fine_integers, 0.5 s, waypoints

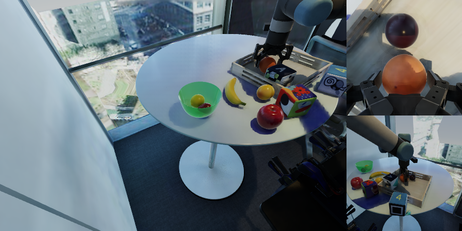R 602 -119 41, 0 0 -100, -61 -79 0, 75. Camera 150 525 463, 66 -24 -72, -42 -90 -9
60242,-11889,4117,29711,-10158,-51,7547

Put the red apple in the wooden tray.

60126,-11821,7246,29719,-10111,-73,7677
